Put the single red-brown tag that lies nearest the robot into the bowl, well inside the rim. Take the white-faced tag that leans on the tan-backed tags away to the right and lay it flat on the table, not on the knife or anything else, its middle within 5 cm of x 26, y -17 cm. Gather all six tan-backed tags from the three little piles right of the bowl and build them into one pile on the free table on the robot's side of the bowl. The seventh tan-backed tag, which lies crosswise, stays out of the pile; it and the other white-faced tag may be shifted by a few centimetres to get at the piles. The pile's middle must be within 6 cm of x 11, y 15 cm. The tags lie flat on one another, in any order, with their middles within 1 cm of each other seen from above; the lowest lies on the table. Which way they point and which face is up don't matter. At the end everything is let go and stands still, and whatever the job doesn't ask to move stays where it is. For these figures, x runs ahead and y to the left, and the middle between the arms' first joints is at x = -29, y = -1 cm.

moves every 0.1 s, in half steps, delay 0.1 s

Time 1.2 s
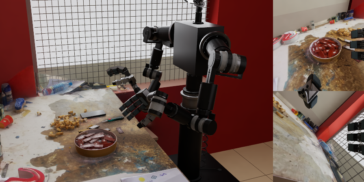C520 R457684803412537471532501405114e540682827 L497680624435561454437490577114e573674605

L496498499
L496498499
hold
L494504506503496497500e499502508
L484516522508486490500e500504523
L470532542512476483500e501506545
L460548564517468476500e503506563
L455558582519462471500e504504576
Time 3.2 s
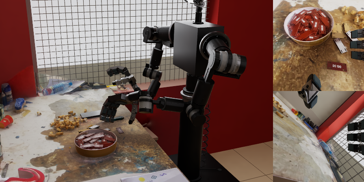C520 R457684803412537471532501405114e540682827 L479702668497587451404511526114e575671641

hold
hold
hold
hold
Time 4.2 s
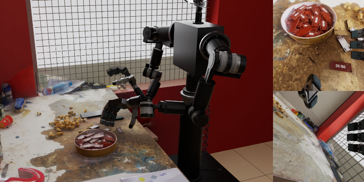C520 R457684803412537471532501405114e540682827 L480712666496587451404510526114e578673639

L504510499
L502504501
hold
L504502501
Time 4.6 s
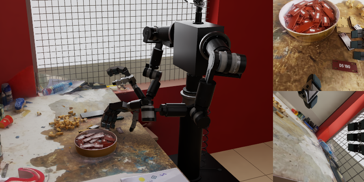C520 R457684803412537471532501405114e540682827 L480713666496587451404510525114e581674639

L504502499
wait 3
L511500504
L523496508
L528498512
L528502512
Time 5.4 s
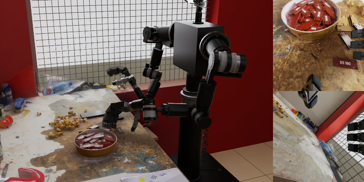C520 R457684803412537471532501405114e540682827 L484713667496587451404511525114e583675639

L522502510
L524502509
L527502508
L523502506
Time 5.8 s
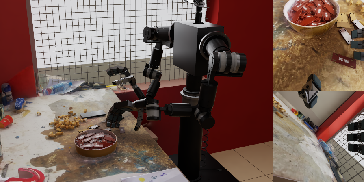C520 R457684803412537471532501405114e540682827 L489713669496587451404510525114e588676640

L524502504
L528500504
L525502503
L525502501
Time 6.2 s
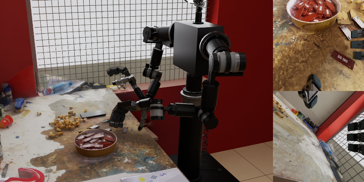C520 R457684803412537471532501405114e540682827 L494713669496587451404510525114e593677641

L528502499
L524502498
L525502496
L525500494
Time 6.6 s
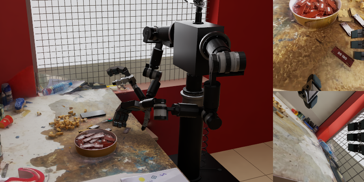C520 R457684803412537471532501405114e540682827 L499713669496587451404511526114e597678641

L523502496
L522502491
L526500488
L522502491
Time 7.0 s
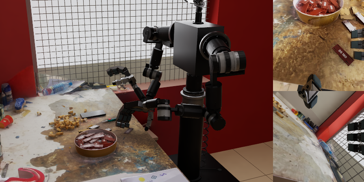C520 R457684803412537471532501405114e540682827 L504713668496587451404511526114e601678639

L521502489
L523502485
L519502488
L518500485
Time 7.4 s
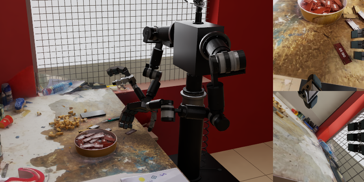C520 R457684803412537471532501405114e540682827 L508713665496587451404511526114e605679637

L519500482
L517502483
L514502484
L514502484
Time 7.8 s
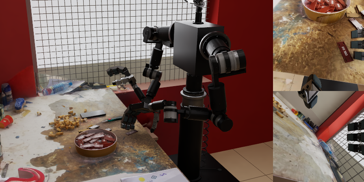C520 R457684803412537471532501405114e540682827 L511713661496587451404511526114e608680635

L514500484
L509500488
L504500495
hold
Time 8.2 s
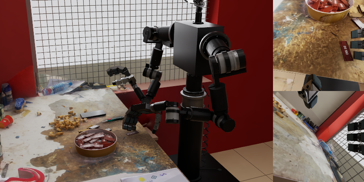C520 R457684803412537471532501405114e540682827 L513713659496587451404511526114e610680634

L501498504
L498498510
L498470506
L499444502
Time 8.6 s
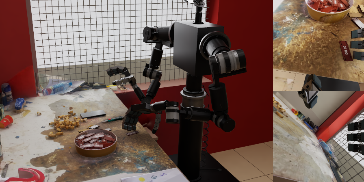C520 R457684803412537471532501405114e540682827 L514712660498587451404513526114e609680634

L498462499
L498490499e497502490
hold
hold
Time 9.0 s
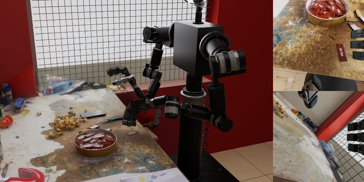C520 R457684803412537471532501405114e540682827 L513706660497587451404511526114e606680633

hold
hold
L475506476500498500500e481504470
L424512428500492500500e439508416
L410508408499490502500e430502405
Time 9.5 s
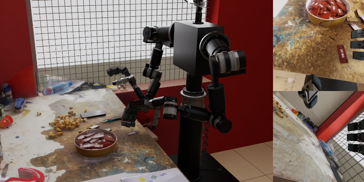C520 R457684803412537471532501405114e540682827 L506708654499587451404512524114e603681628

L451498448e463498448
L489498490
hold
hold
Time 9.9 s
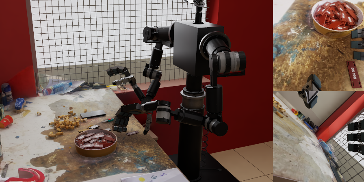C520 R457684803412537471532501405114e540682827 L500708647500587451403511521114e596681619

hold
L500512500e502500501
L497538497500502500500e508502503
L497544497e509500505
L500524500e503500503
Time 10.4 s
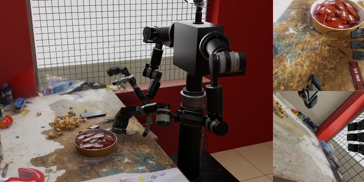C520 R457684803412537471532501405114e540682827 L499713646498587451403510522114e597681619

L500506500
hold
hold
hold
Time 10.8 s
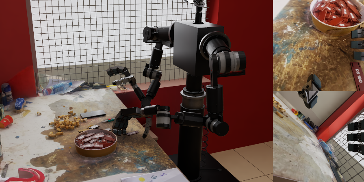C520 R457684803412537471532501405114e540682827 L499714646498587451403510522114e598681619

L510500502
L518500504
L520502509500502500500
L519502511501504498500
L517502511
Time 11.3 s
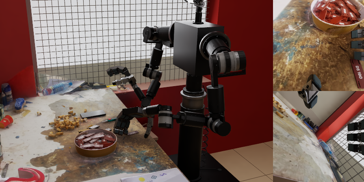C520 R457684803412537471532501405114e540682827 L502713648497587451403510523114e600681620

L500500500500500500500
L500500500
L493500495
L493502495
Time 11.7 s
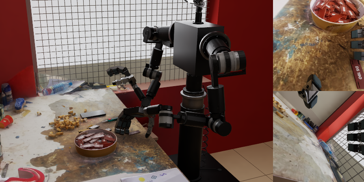C520 R457684803412537471532501405114e540682827 L503714648497587451403510523114e601682619

L497500497
hold
hold
L507500505501502498500
L514502509501504498500
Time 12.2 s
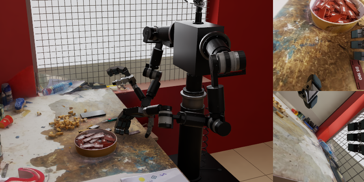C520 R457684803412537471532501405114e540682827 L502714648497587451403510524114e601682619

L514502507
L514502507501502498500
L514500507501504498500
L514500507
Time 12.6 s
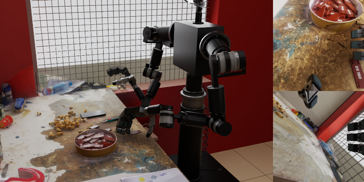C520 R457684803412537471532501405114e540682827 L505713649496587451404511526114e602682619

L512502507
L511502506500502500500
L511500506
L511502506
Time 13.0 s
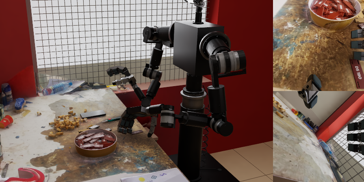C520 R457684803412537471532501405114e540682827 L507713650495587451404510527114e603682619

L509502505501502498500
L509502503
L509502505
L507500505
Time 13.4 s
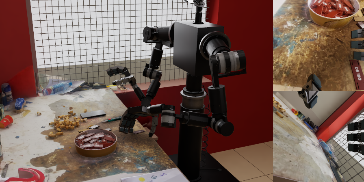C520 R457684803412537471532501405114e540682827 L508713651495587451405510528114e604682619

L506500502
L506502502500502500500
L506502502
L507500505
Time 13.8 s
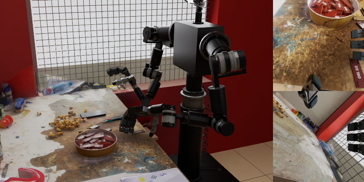C520 R457684803412537471532501405114e540682827 L509713651494587451405510529114e605682619

L507500505
L508502503
L506502502
L506502502501502498500
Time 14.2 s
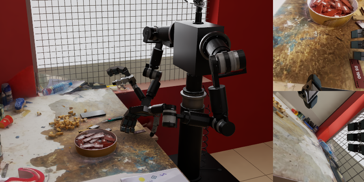C520 R457684803412537471532501405114e540682827 L510713652494587451405510529114e606682619

L508502503
L507500505
L505500504
L504502501
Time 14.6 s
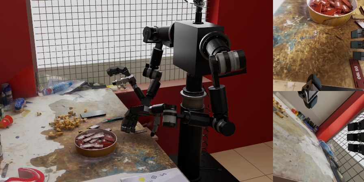C520 R457684803412537471532501405114e540682827 L511713652494587451405510530114e607682619

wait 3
L511500504498504499500
L521500508500506500500
L524502509501506498500
L523502508
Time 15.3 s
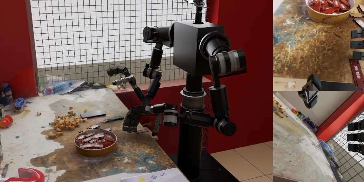C520 R457684803412537471532501405114e540682827 L514713654492587451406510533114e608682619

L520502509501504498500
L512502507
L508502503
L504500501
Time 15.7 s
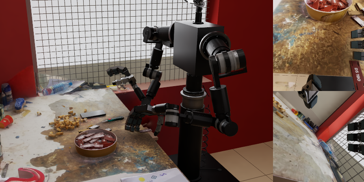C520 R457684803412537471532501405114e540682827 L516713655492587451407510535114e610682618

hold
hold
L497500497
L491498495
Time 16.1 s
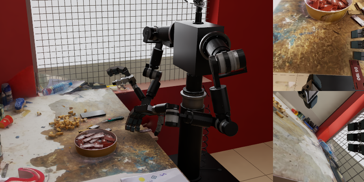C520 R457684803412537471532501405114e540682827 L516713655492587452407511535114e609682618

L489498496
L492474497
L496448499
L496462499
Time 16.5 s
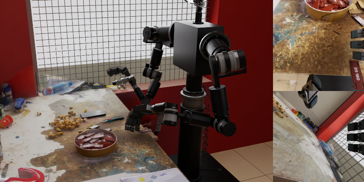C520 R457684803412537471532501405114e540682827 L516709655494588452407513535114e607682617

L498490499
hold
hold
L501474498499500502460
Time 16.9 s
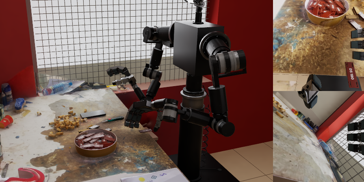C520 R457684803412537471532501405114e540682827 L515707654493587452407512535114e604682617

L501450498499500502460
L496464499499500502482
L497490501500500500473
L500500500500500500506
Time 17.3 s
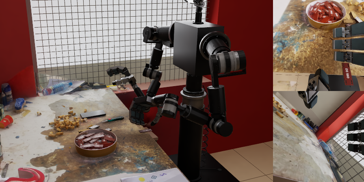C520 R457684803412537471532501405114e540682827 L515700654492587451407511535050e602682617

hold
hold
hold
hold
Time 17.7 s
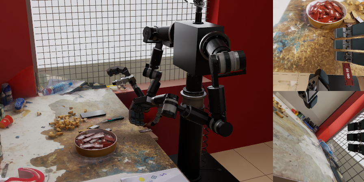C520 R457684803412537471532501405114e540682827 L515701654492587451407511535049e601682617

L499504502500504500500e494500500
L497516509499512497500e485498501
L496528522499524496500e473496505
L497536533503534497500e463494508
L499538544507542498500e457492508
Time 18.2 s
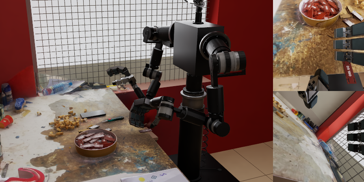C520 R457684803412537471532501405114e540682827 L515706658486587453414513549049e596681617

L502536554508550501500e449490507
L506530560512552502500e444488507
L510524561516552504500e446486508
L512516560519550505500e448484509
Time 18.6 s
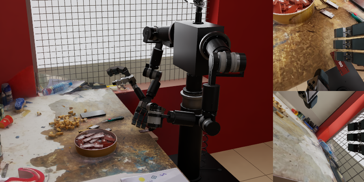C520 R457684803412537471532501405114e540682827 L516714669469590469439506579049e586679619

L514508556519544505500e452484508
L515500548519536505500e462486505
L513496535516526504500e473488503
L508496520509514503500e484494503
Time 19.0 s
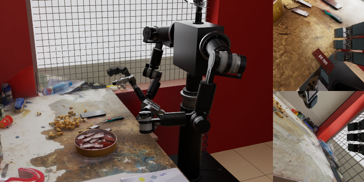C520 R457684803412537471532501405114e540682827 L519715679460591491462492592049e578676620

L502498507504504501500e496498501
hold
hold
hold
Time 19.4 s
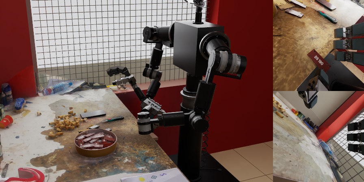C520 R457684803412537471532501405114e540682827 L519715680459591494464490593049e576675620

hold
L498516499500502500500e496498501
L497546497500506500500e489494502
L499552497e486494503
L503526499e495498502
L502506501
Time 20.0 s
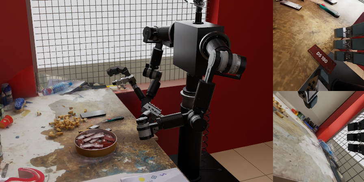C520 R457684803412537471532501405114e540682827 L519722680460591495467490594049e575675621

hold
hold
hold
L498498499500502500476
L497496501500502500476
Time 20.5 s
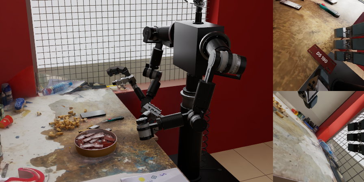C520 R457684803412537471532501405114e540682827 L519722680459591495467491594024e575674621

hold
hold
hold
hold
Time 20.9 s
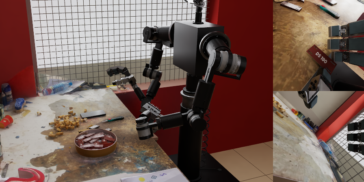C520 R457684803412537471532501405114e540682827 L518722680459591495467490594024e574674621

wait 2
L500480500
L500460500
L477450492
L459450485
L469468491
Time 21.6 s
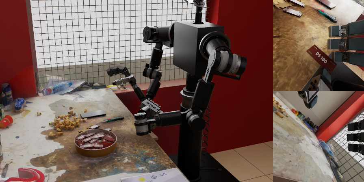C520 R457684803412537471532501405114e540682827 L514713678459591495467491594024e572673621

L490490498
L500500500
hold
hold
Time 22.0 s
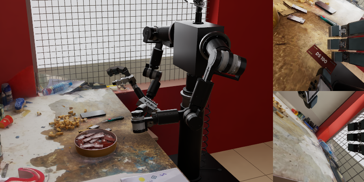C520 R457684803412537471532501405114e540682827 L513711678459591495467490594024e568671621

L480498497499494502500e495498502
L429490491501474504500e488494509
L367478475504450508500e479488516
L323468449505430508500e472484524
L303464416507418505500e467480526
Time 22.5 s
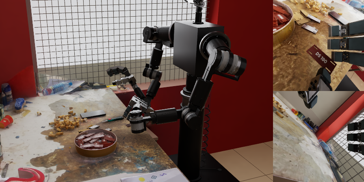C520 R457684803412537471532501405114e540682827 L488707672458589483439486578024e565669624

L309466386509414503500e465478526
L336474366510416502500e468478524
L376486368510426497500e474480520
L415494388508444496500e477482515
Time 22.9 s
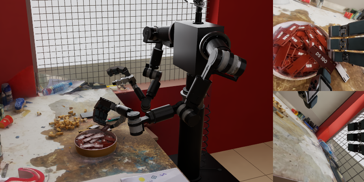C520 R457684803412537471532501405114e540682827 L453702646474591468406482528024e559666628

L455498430505466498500e486488510
L484500475503486499500e496496505
hold
hold
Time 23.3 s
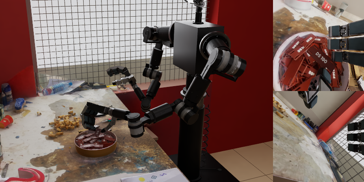C520 R457684803412537471532501405114e540682827 L447702637480592466402483513024e557664630

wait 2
L500512500e498500499
L500536500e496498499
L502540501e496498499
L502520501e498498499
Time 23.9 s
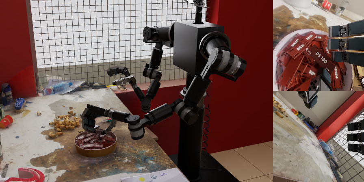C520 R457684803412537471532501405114e540682827 L447708638480592466402483513024e557664630

L500504500
hold
hold
hold
L500498500500500500535
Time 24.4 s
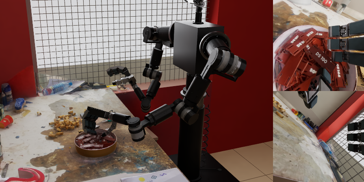C520 R457684803412537471532501405114e540682827 L448708638480592467402484513024e557664630

L500496500500500500535
L500490500500500500511
L500484500
L500448500
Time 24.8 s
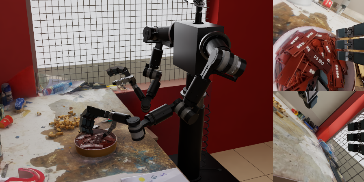C520 R457684803412537471532501405114e540682827 L447706637480592467402484513058e556663630

L500416500
L498444499
L500488500
hold
